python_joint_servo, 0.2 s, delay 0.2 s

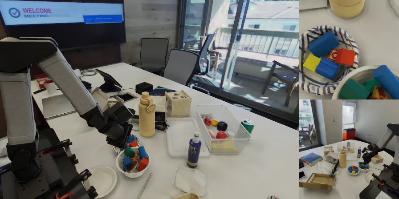R joints -15 101 33 10 -25 -33, 313 -35 127, 56 28 -78, 42 -91 -2, 27. Camera 55 -509 633, 58 67 -46, 75 -66 -1
arm.servo_j([-0.267, 1.768, 0.579, 0.167, -0.430, -0.577])
arm.gripper.move(0.027)

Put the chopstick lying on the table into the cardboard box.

arm.servo_j([-0.463, 1.752, 0.621, 0.068, -0.513, -0.785])
